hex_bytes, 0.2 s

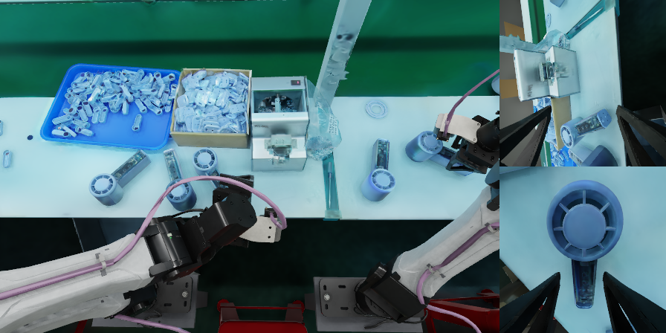R 463 655 303, -15 99 4, 46 3 89, 57. L -17 613 188, 40 68 62, -9 70 -71, 90. Camera 704, -2 92 39, 100 2 0

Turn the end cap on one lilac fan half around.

7F67FB868800800800613800800800800800800000
